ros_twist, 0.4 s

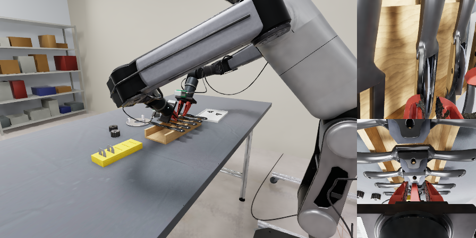R 382 -70 84, 6 59 -81, -99 12 1, 30. L 388 -26 68, -7 -79 -61, -6 -61 79, 8. Camera -85 760 353, 48 -82 -30, -86 -51 0

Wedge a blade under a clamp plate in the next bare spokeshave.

right_twist: {linear: {x: -0.042, y: -0.196, z: 0.019}, angular: {x: -0.46, y: 0.09, z: -0.18}}
right_gripper: {position: 0.030}
left_twist: {linear: {x: 0.019, y: 0.139, z: 0.060}, angular: {x: 0.28, y: 0.00, z: -0.01}}
left_gripper: {position: 0.019}
